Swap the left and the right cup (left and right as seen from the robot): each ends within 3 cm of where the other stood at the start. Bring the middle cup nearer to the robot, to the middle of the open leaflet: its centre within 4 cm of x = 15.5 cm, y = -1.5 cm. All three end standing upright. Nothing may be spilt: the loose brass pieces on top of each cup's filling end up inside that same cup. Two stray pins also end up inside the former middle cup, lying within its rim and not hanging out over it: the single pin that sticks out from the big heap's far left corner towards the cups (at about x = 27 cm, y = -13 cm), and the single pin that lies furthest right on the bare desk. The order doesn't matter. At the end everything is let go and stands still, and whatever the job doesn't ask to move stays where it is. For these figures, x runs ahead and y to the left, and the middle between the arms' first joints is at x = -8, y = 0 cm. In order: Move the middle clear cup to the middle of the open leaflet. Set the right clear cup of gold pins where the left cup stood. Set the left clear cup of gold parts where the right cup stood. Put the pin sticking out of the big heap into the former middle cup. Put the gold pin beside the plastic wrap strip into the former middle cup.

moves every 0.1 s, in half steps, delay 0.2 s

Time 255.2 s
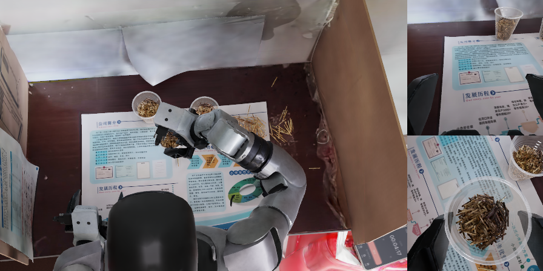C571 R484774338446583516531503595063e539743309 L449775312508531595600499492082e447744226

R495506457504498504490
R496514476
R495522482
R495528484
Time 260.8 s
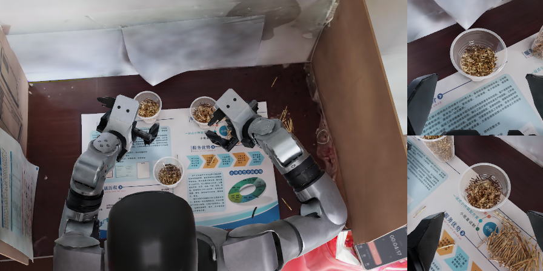C571 R509774351447571546567501574080e555742294 L468777353533564569590499457082e441762289

R483534515 L506520521
R485530515 L507516519
R481528517 L507516519
R485524513 L507514517
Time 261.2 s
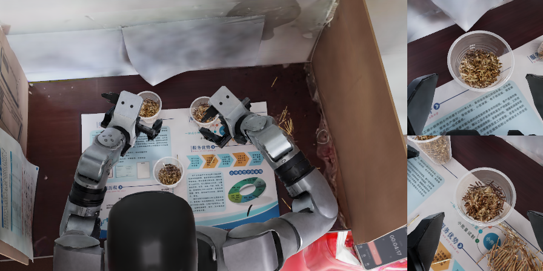C571 R506779355447571546567502574080e552744297 L469781357534565569590499457082e441761290

R487520511 L507510513
R489516507 L505508510
R489516507 L505508510
R487514507 L505508510
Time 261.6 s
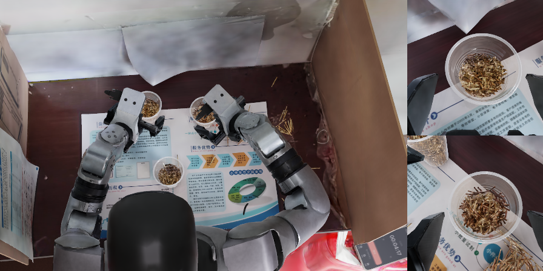C571 R504783357448571547568501574080e549745299 L470783360534565569590498457082e442761291

R485514507 L507508513
R488512505 L505506510
R490508501 L504502506
R494504500
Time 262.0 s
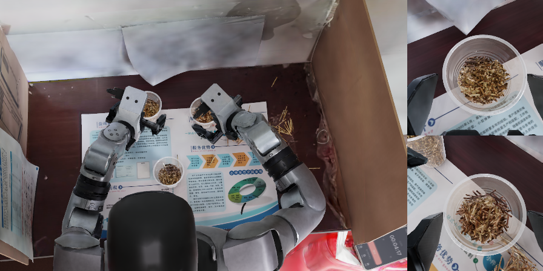C571 R502785358448572547568501574080e547746300 L471785362533565569590498457082e442761292

R494502500500498500467 L502496502500500502466
R494502500500498500467 L502496502500500502466
R494502500500498500480 L502498500500500502479
R496500500502498500488 L500500500500500500487
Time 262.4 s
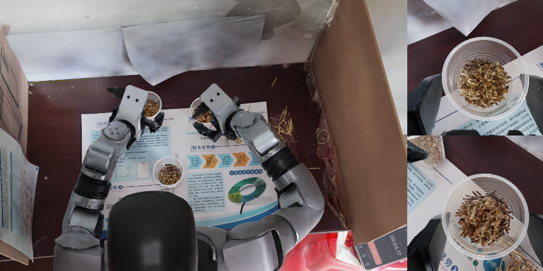C571 R502786359448572546568501574061e547746300 L471785362534565568590499457062e443761292

R496500498500500500488 L500500500500500500487
R498500498500500500488 L500500500500500500487
hold
hold
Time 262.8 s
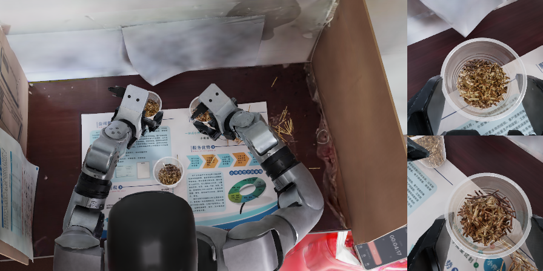C571 R502786359448571547567501574061e547746300 L471785362533565568590499457062e443760293

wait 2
R498478500 L496478500
R494452502 L494458500500498500490
R466448503 L468448499502488498490
R439456507 L446452500504478498490
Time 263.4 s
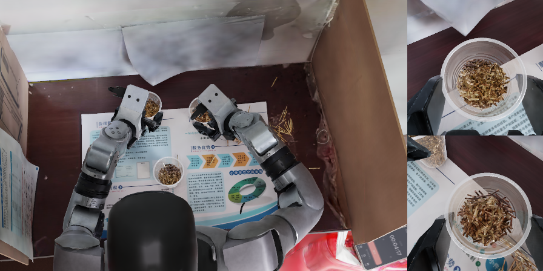C571 R501783358448572545567502574061e546746301 L471783361532566568590500457062e443760293

R435474505 L442464499502478498490
R435486505 L434476499502476498490
R431494509 L428484498500476498490
R427500506 L428484500502474498490
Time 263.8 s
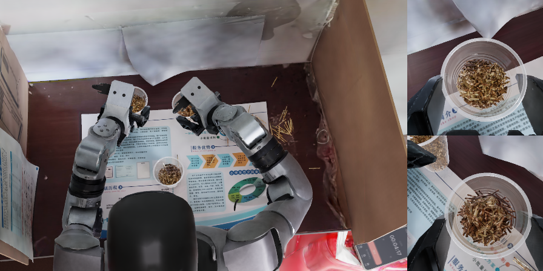C571 R490777359447571546567501574061e540746306 L462777361524566572595500468062e442760294

R429504508 L428486500502474498490
R433504509 L432488499502476498490
R437504509 L436490499502478500490
R459504509 L454490500502484500490
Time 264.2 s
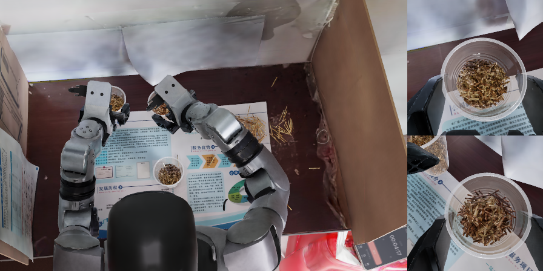C571 R476777360446571545566503575061e530747309 L450775361514565574599499483062e440760293

R475516508 L464492501502486500490
R483522507 L468492501502488500490
R484524505 L470492502502490500490
R488522503 L476492500502492500490
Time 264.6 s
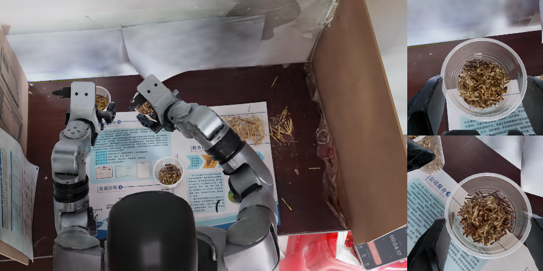C571 R471779360448572545567502574061e524747311 L444775361508566575600498490062e439760292

R490518503 L480492502502494502490
R490512501 L486494503
R492512501 L490494503
R492514499 L494494504
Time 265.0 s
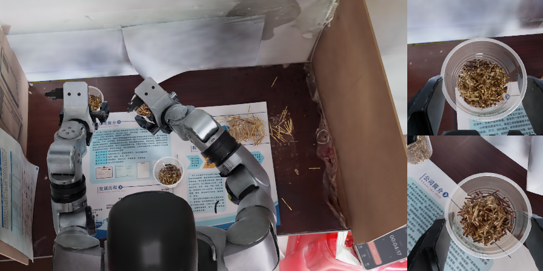C571 R470783361448572546568501574061e523748310 L441774360505566575600499495062e439760292

R494516500 L494494504
R494512500 L496494504e486496497
R494504500 L496494504e486496497
R494502500 L504494502
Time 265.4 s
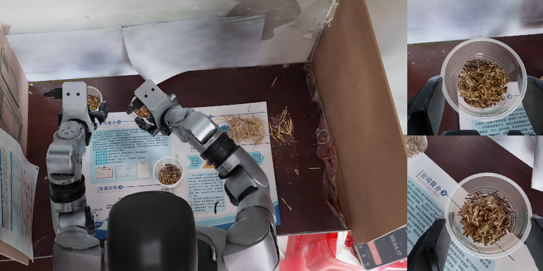C571 R470786361448572547568501573061e523748310 L439774360504566575600500496062e438759292

R496502498 L506500500
R496502498
R496502498
R496502498
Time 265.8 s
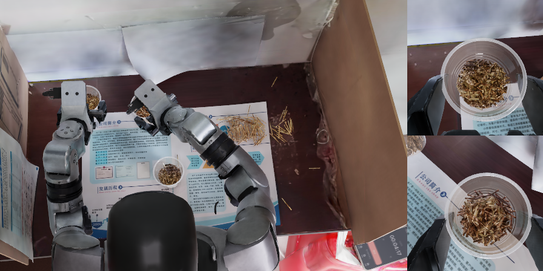C571 R469786361448571547568501574061e522749310 L439774361504565576600500495062e437759292

hold
hold
hold
R500502498500500500521
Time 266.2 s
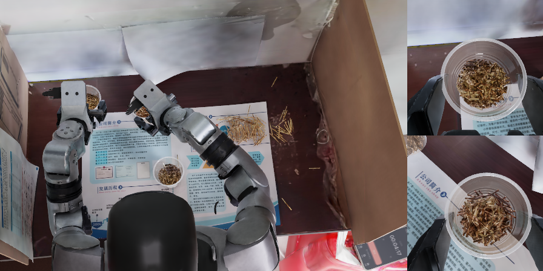C571 R469786361448571547567500574061e522749310 L439774361504565576600499496062e437759292

R500502498500500500521
R500500500500500500515
R500496502
R500496502
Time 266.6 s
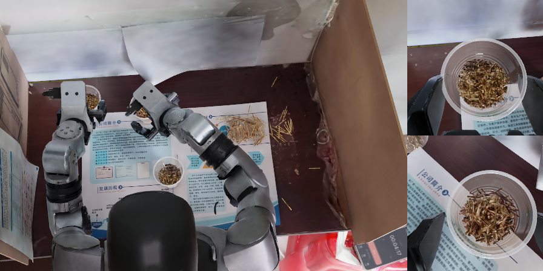C571 R469786361448572546567501574080e522749309 L439774361504565576600500496062e437759292

R500496502
R500496502
R515476489
R528458476
R547446466498492494500
R555446460495486488500
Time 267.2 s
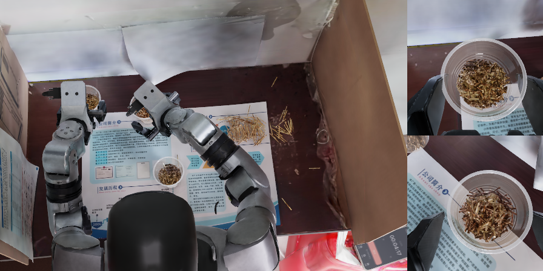C571 R471783359448572547567500574080e525748310 L439774361504565576600500496062e437759292

R556466472492478477500
R543484483490472473500
R541504493488470469500
R543518493487472467500
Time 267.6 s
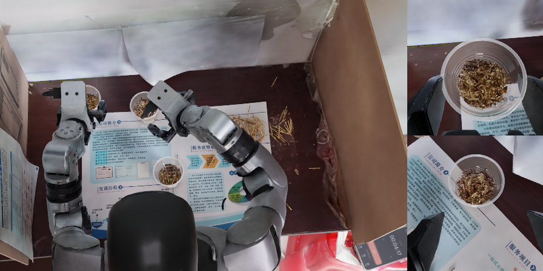C571 R481775356452578541558493581080e532743312 L439774361504565576600500496062e437759292

R544518497489474467500
R546516504491474467500
R546518506491474467500
R548518506491474465500
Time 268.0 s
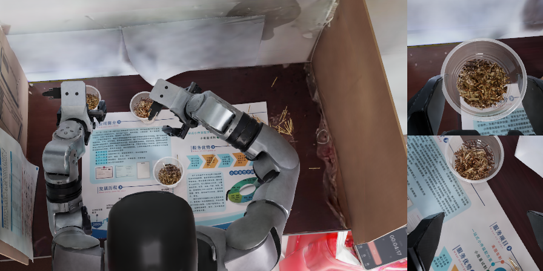C571 R486776355460587529543490590080e534734316 L439774361504565576600500496062e437759292

R550520506491474465460
R554520508491474465460
R553522510493474465460
R555520512493474465464
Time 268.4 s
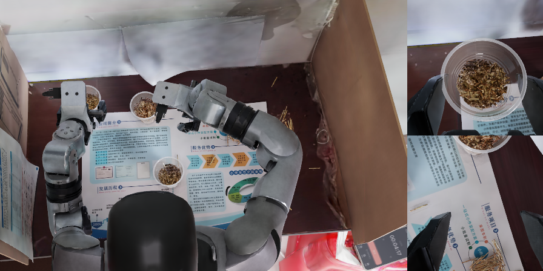C571 R493778355474595518523488597058e533726319 L439774361504565576600500496062e437759292

R553522512495474465476
R551522514495474465490
R551524514495474467500
R549522516495476467500
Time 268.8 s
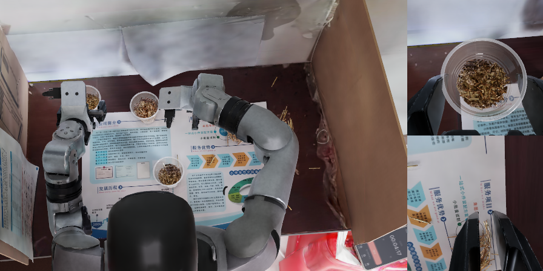C571 R500782356491599509502491600013e531722321 L439774361504565576600500496062e437759292

R539514513498484478500
R533510515500488480500
R531508514499490484500
R531508514499490482500
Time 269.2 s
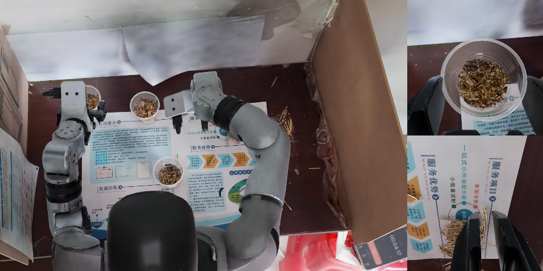C571 R506786356506600505485496599012e527723321 L439774361504565576600500496062e437759292

R529506514501492484500
R523504512501494488500
R523504512501496490500
R523504512501494488500
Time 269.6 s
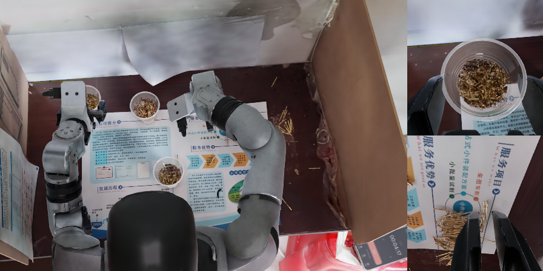C571 R509788357513599504478499598012e525724321 L439774361504565576600500496062e437759292

R523506510501494488500
R521504510501496490500
R517502507500500494500
R513500507
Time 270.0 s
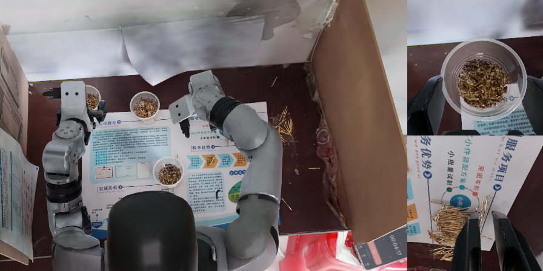C571 R511789358518598504473501596012e524724322 L439774361504565576600500496062e437759292

R511500507
R511498507
R512498505
R510498505
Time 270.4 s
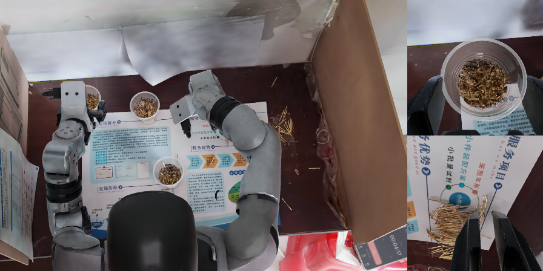C571 R511790358519598504472502596012e524725322 L439774361504565576600500496062e437759292

R508498505
R506500502
hold
hold
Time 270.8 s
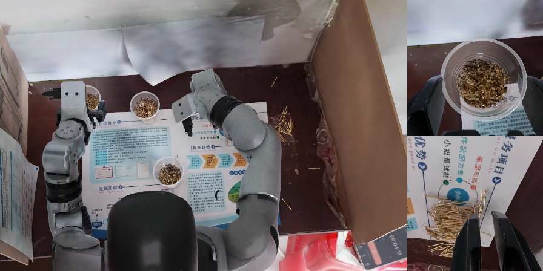C571 R512789359520598504473501596012e524725321 L439774361504565576600500496062e437759292

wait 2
R500506500
R502512502
R502516502
R500516504
R500510504
R500510504
